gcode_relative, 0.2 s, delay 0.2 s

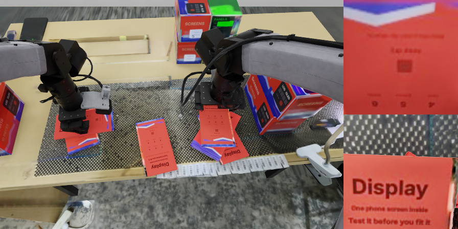R 387 -143 62, 17 -6 -98, -5 -100 5, 82. L 375 248 25, 0 0 -100, -99 -16 0, 82. Camera 52 5 555, 54 -3 -84, -3 -100 2

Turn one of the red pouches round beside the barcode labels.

T1 G91 G1 X0.1 Y-0.5 Z0.3 A0.1 B-0.1 C-0.3 S76.0
T2 G91 G1 X-0.3 Y0.1 Z-0.1 A0.0 B0.0 C0.0 S76.1
